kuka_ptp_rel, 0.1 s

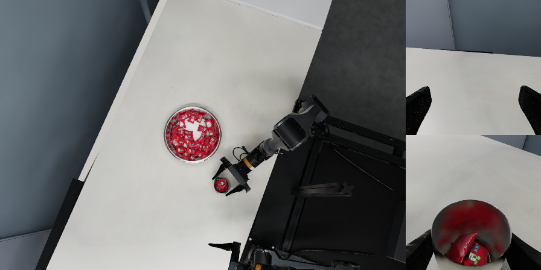R joints 60 125 -35 0 -64 -1, 223 87 45, 47 79 -39, 86 -51 0, 75. L joints 17 24 -45 -3 46 3, 190 335 339, 92 12 -37, 13 -99 -1, 100. Camera 282 164 1463, 6 -16 -98, -93 -35 0

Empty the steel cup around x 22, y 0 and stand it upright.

R: PTP_REL {A1 -0.07, A2 -0.06, A3 0.04, A4 -0.16, A5 0.11, A6 0.23}
R: GRIP(59.4)
